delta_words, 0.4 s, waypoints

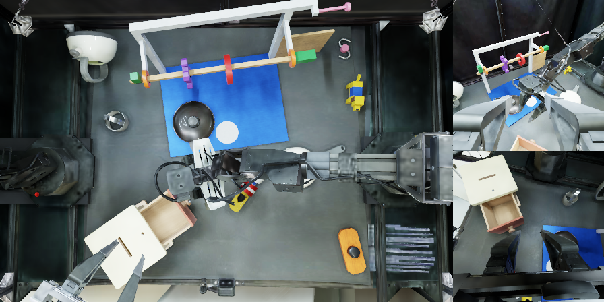R -105 724 -21, -68 72 -16, -24 -1 97, 42. L -158 476 -131, 47 34 82, 87 -1 -50, 40. Camera 870, -1 100 6, 100 1 0

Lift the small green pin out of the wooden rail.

R left 31 up 55 away 57 tipaway 3 cw 17 tipleft 6 close 3 L tipaway 0 close 1
